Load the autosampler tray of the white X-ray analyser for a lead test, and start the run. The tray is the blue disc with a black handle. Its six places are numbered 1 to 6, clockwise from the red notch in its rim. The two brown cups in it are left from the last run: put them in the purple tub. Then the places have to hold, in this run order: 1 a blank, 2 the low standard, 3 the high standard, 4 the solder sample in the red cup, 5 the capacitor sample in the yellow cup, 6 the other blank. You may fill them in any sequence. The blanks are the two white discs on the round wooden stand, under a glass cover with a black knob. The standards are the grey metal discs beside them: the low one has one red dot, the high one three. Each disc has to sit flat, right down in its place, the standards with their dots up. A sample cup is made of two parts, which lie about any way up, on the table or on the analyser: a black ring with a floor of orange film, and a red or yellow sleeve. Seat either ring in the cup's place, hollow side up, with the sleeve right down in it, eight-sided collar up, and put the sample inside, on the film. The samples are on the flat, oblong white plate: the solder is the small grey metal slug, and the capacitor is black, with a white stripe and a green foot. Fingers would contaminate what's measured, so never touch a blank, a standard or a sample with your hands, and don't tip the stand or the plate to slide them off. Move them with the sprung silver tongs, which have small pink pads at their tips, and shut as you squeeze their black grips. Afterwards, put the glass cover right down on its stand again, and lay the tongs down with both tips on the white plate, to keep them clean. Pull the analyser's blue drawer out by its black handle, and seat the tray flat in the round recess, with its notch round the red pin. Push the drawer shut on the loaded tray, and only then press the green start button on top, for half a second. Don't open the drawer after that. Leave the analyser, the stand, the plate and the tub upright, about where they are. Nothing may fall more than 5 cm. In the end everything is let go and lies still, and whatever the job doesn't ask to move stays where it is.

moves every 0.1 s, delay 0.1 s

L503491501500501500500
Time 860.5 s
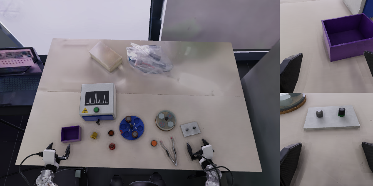C564 R574746299475537589597505525081e566720214 L405738294506535594600502493081e436714217

L506483502500502500500
L519481506499507500493
L530482511499511501493
L534487512499512501500
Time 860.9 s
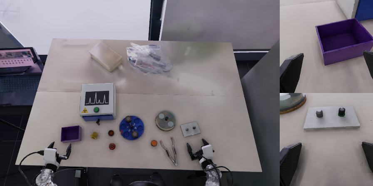C564 R574746299475537589597505525081e566720214 L409734294510536593599503488077e435712216

L538493512498514501492
L539496512498514501492
L541497513497515501500
L542498513498515500492
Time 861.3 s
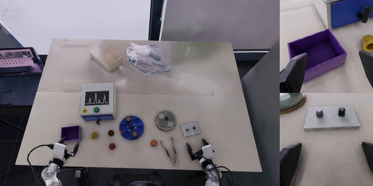C564 R574746299475537589597505525081e566720214 L421732298525539589596504472068e434711216

L542498513497515501493
L542499512497515501500
L542499512497515501492
L542500512497515500492
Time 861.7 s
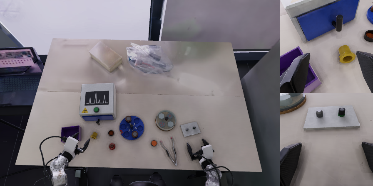C564 R574746299475537589597505525081e566720214 L436731302540542581589505454060e432711220

L541500511497515501500
L542500511497515501492
L542501510496515501493
L541501510496515501500
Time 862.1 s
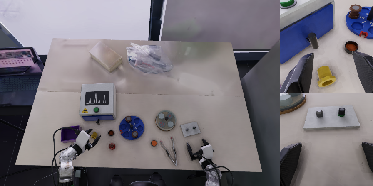C564 R574746299475537589597505525081e566720214 L451730306554545571579504438049e431710227

L540502510496515502492
L541502510496515502492
L540503509496515502500
L538505509496514502492
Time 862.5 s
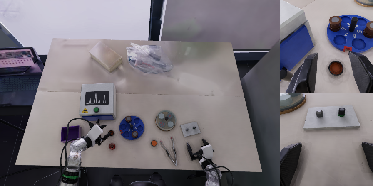C564 R574746299475537589597505525081e566720214 L466729310566547559566503425041e431710237

L537505510496514503492
L536505510496513502500
L525505506496509502500
L519507505497507501494
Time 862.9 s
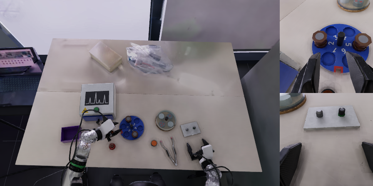C564 R574746299475537589597505525081e566720214 L479730313573551545552501414033e434710248

L517506506498506501494
L518504507500505501500
L515504506500504501500
L513502506500504501500
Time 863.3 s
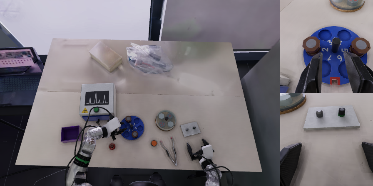C564 R574746299475537589597505525081e566720214 L485733314576553538546499411028e437710252

L510500506501503500500
L509500505501503500500
L510499505501503500500
L510498506501503500500
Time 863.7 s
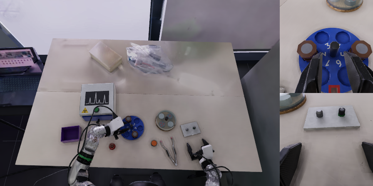C564 R574746299475537589597505525081e566720214 L488735315577554535543498410028e439710255

L509498506501503500500
L506498504
L504496504
L503495503
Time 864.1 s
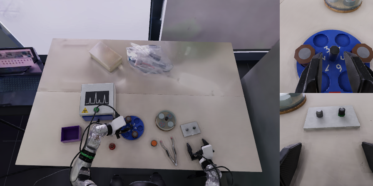C564 R574746299475537589597505525081e566720214 L490735316577554533541498409028e440710257

L503495503
L503495503
L503495503
L502496503
L502497502
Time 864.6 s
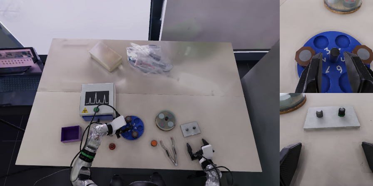C564 R574746299475537589597505525081e566720214 L491735316578554533540498408028e440710257

L501498501
hold
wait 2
L503504500
L505507499
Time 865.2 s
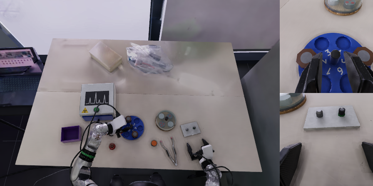C564 R574746299475537589597505525081e566720214 L491734317578553533540499408028e441710257

L505509500
L503509501
L502510501
L502510501
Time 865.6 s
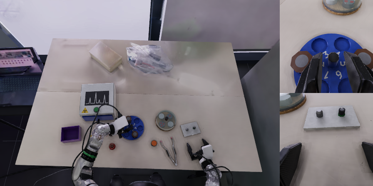C564 R574746299475537589597505525081e566720214 L493736316578553533539499408028e442711257

L502510501
L502507501
L501505500
L500503500
